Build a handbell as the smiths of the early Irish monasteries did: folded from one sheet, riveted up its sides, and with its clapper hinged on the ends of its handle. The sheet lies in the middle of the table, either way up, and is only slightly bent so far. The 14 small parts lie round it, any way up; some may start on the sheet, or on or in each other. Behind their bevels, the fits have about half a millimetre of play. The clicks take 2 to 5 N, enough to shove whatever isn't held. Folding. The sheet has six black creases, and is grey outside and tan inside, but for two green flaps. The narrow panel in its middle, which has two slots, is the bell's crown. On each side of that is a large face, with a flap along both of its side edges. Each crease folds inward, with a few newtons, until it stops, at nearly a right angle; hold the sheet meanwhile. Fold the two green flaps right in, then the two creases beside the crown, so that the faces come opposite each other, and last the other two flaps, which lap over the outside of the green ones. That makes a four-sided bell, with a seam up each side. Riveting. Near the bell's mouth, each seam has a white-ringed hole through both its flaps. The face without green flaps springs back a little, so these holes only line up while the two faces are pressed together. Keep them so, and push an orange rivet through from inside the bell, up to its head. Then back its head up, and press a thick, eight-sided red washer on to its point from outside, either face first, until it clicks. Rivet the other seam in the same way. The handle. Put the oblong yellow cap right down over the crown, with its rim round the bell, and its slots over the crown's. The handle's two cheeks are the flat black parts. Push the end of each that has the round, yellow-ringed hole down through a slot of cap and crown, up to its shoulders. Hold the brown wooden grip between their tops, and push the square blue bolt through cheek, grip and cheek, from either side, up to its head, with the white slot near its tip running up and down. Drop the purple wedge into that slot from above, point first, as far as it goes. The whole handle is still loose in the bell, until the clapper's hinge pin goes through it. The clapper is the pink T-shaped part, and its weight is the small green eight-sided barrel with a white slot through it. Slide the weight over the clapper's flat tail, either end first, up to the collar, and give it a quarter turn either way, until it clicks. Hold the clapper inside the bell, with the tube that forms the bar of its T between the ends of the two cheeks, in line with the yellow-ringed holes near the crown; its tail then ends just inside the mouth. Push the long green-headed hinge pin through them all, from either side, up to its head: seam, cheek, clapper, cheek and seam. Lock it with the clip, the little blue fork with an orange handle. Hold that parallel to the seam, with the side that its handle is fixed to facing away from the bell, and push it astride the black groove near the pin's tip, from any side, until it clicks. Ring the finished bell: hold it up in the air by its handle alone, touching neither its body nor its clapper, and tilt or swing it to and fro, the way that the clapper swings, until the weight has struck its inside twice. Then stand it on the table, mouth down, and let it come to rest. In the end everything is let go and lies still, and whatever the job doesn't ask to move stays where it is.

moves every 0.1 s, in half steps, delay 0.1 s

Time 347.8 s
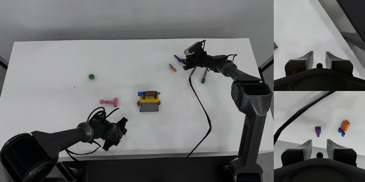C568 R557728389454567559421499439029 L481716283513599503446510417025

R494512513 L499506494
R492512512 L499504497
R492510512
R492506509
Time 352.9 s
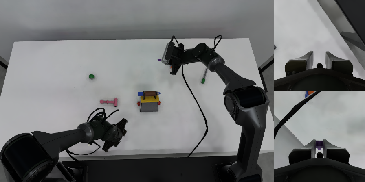C568 R529706371447577536471523407013 L481717283513599503445510417025

R482464450505474482490
R485462443504472479490
R488462433506466473490
R490460430506464468490
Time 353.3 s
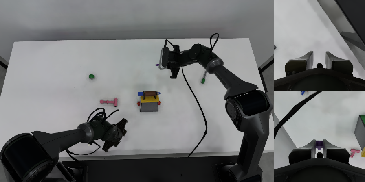C568 R526701362451582530490529405013 L481717283513599503445510417025

R497464434507464467490
R503468436510466466490
R509472442510468466490
R513474447513470465490
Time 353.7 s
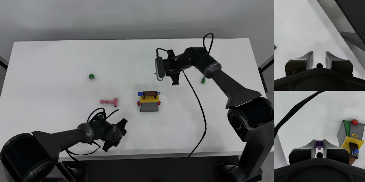C568 R524696350460589524516532407013 L481717283513599503445510417025

R516476453513470465490
R516476456515470465490
R518478464515470465490
R519478467518470464490
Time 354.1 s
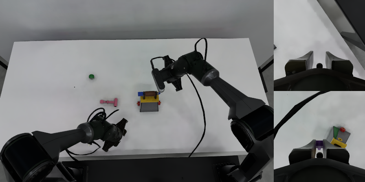C568 R526693342473593524539534414013 L481717283513599503445510417025

R519478474518470464490
R517480478520470465490
R515480484522470466490
R513480487522468466490
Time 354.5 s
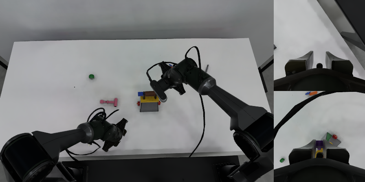C568 R528691336485594530560533427013 L481717283513599503445510417025

R508480491522468469490
R504480493524466470490
R500482496524466470490
R494480498525466473490
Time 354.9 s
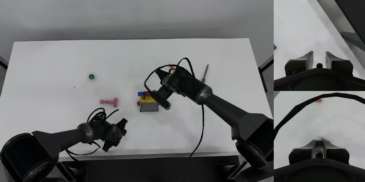C568 R529689333495592538578527444013 L481717283513599503445510417025

R489480502526464474490
R486478503527464477490
R482478503527462477490
R480478501527462477490
